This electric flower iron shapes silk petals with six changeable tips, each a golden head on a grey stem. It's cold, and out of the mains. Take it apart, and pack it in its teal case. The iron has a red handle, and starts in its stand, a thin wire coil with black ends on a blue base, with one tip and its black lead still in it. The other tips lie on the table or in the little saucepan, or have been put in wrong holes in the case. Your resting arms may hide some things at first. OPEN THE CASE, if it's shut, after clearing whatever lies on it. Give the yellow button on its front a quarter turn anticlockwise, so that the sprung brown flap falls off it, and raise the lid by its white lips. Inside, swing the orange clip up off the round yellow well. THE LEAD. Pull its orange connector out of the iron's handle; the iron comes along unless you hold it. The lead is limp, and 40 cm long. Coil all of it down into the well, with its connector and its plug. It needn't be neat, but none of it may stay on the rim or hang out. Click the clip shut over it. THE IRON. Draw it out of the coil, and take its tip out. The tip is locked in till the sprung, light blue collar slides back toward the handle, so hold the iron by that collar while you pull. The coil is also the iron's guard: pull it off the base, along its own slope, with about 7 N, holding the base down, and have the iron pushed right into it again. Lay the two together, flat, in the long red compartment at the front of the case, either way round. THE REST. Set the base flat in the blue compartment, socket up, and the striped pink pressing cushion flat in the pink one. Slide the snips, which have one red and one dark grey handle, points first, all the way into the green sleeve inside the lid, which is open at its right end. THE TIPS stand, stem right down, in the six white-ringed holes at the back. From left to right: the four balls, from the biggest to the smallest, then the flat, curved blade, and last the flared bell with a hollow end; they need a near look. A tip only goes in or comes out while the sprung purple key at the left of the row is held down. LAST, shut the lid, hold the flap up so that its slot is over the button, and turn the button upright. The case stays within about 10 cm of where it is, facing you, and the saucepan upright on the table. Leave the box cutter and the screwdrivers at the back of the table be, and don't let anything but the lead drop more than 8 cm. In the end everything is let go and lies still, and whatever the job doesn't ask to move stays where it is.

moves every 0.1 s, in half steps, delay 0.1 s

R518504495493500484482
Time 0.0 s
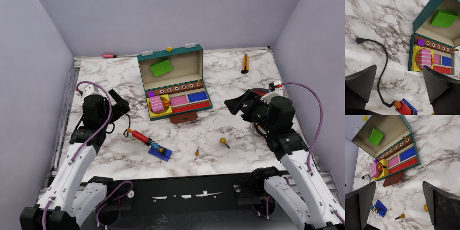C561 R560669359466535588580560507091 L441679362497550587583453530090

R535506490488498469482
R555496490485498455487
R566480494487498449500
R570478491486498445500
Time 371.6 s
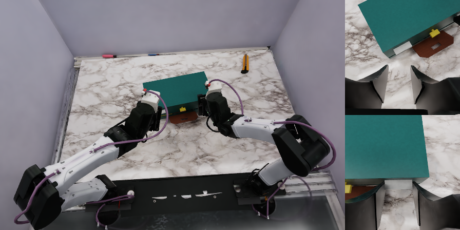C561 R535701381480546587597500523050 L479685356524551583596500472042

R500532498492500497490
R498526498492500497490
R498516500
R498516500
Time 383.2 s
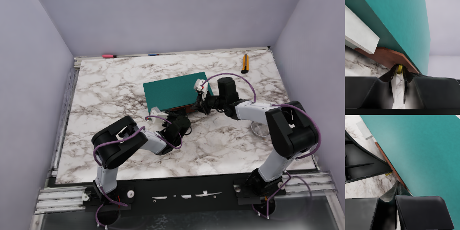C561 R519702376414543529532500595000 L508706374500530595536411528009

L494524494480524569492
L492524495480522567492
L492522495480522563492
R519496485498496500500 L492520495482520563492
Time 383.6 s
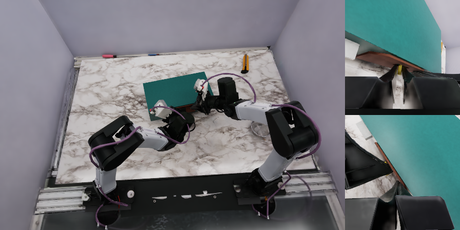C561 R519702376414543529532500595000 L508706375498534594562427528009

R540490473496492498500 L490520495482518561493
R564480466496492498500 L490518495484518559493
R579480457494490498500 L490518495484516555493
R557498450488488499500 L490518495487512543494
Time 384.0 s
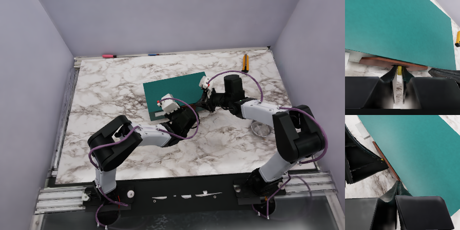C561 R526697378415541533534496594000 L508706375497539592581448525007

R550512443482486499500 L490516495489510543494
R542522441480486497500 L490514495491510545494
R536522444480488499500 L490514495493508541494
R535512458484492499500 L490514495493508541494
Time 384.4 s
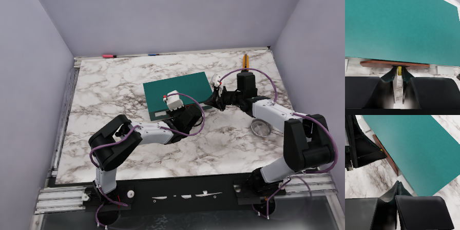C561 R535692376415541533534495594000 L509706375495542591590463522007

R526508464488494501500 L490512495494508538494
R520508469488494501500 L490512495494508538494
R514508473488494503500 L490512495494506534494
R506510474488494503500 L490510497495508542494
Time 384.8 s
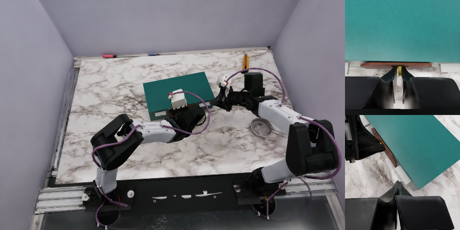C561 R541691375416542534535495594000 L509706375493542590595475519007

R498512476488492503500 L490510497493512551494
R492510476490492503500 L494508496494514555494
R492510476490492505500 L498506498494514555494
R493508478490492505500 L502504500495512540493
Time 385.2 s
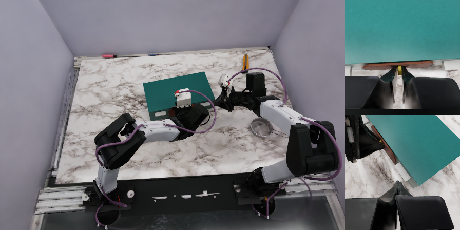C561 R542691375416543534535496593000 L509706375489543590599493515008

R493508478490492505500 L508504501498508524493
R493510480492494503500 L512502503499506512493
R495508486494496502500 L514502503501506508493
R497508490 L514500503500506506493
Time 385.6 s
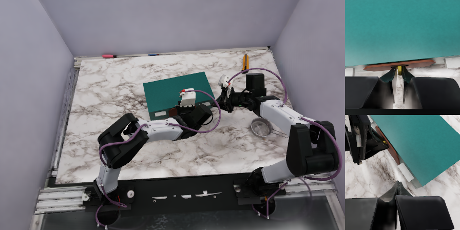C561 R541691373415542531533498594000 L509706375487543589599502513008

R497508492 L514500503500506506493
R500508494 L514502503500506506493
R500508496 L514502503500506504493
R500508496 L514500503500506504493
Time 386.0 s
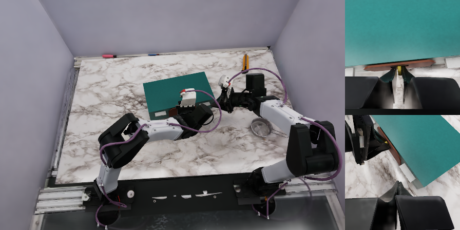C561 R541691372414542530532499595000 L509706375486543589599503514008

R500508496 L514500503500506504493
R502508498 L514500503500506504493
R502506500 L514500503500506504493
L514502503500506504493
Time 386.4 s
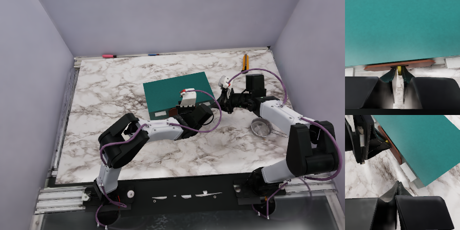C561 R541692372414542530532500595000 L509706375486543589599504514008

L514500503500506504493
L514502503500506504493
L514502503500508504493
L514500503500506504493
L514502503500506504523
L514500503500506504523
L514500501502506502520
L498500500
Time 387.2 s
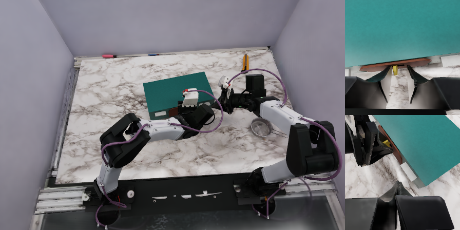C561 R541692372414542530532500595000 L511706375488543589599505510029

hold
hold
hold
L494502474500496496500
